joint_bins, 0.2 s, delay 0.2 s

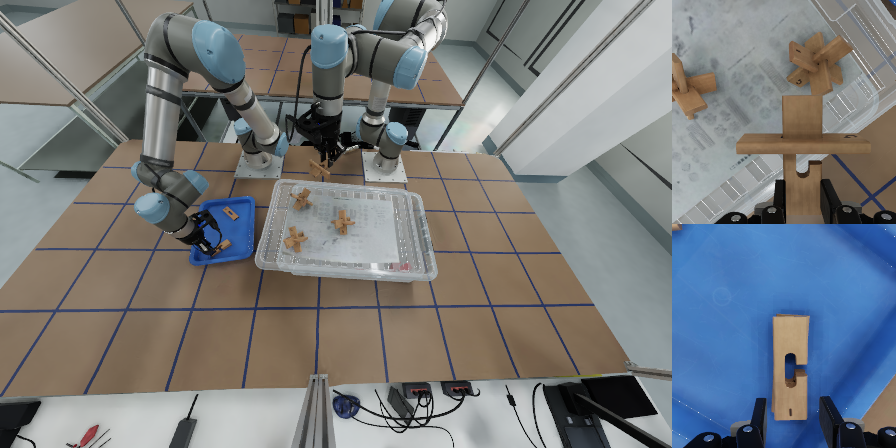R joints 67 -69 110 -132 -90 204, 557 -466 54, 0 0 -100, 72 69 0, 42. L joints -120 -90 -88 -92 90 11, 362 16 363, 0 0 -100, -67 -75 0, 28. Camera 870 7 819, -49 7 -87, 2 100 6

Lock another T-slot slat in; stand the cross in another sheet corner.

128 129 128 126 128 128 124 128 128 128 128 128 128 0
